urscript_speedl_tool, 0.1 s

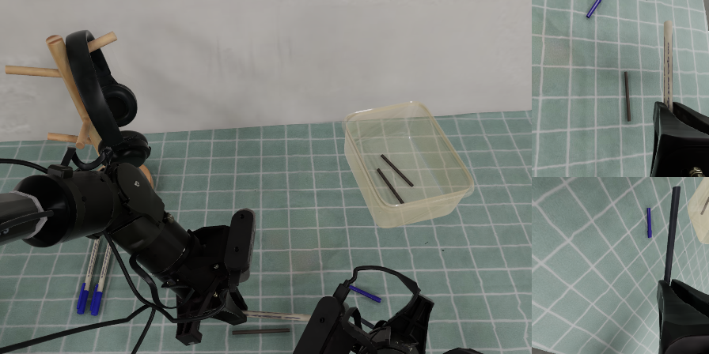R 128 533 154, 26 83 49, 47 -55 69, 4. L -56 538 192, 49 85 -21, -8 -20 -98, 8. Camera 641, -3 80 60, 100 4 0

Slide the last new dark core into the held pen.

speedl(in_tool([0.010, -0.022, -0.014, -0.03, 0.08, -0.07]), a=5) # right
rq_move(255) # right
speedl(in_tool([0.000, 0.000, 0.000, 0.00, 0.00, 0.00]), a=5) # left
rq_move(255) # left
